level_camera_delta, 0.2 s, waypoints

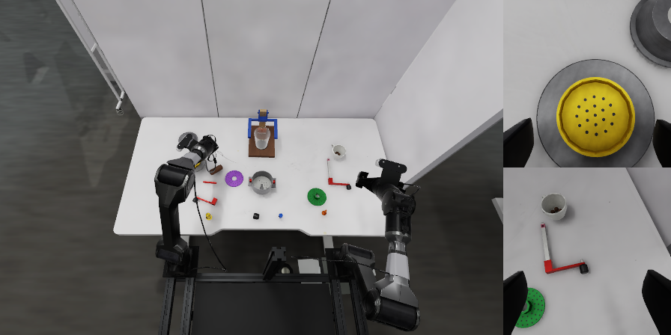R 424 788 380, 16 71 68, 96 5 -28, 89. L -251 989 574, -43 87 24, 51 2 86, 90. Camera 1043, 1 88 47, 100 -1 0

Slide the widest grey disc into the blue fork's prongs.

R500500500500500500501 L497501502501500500501
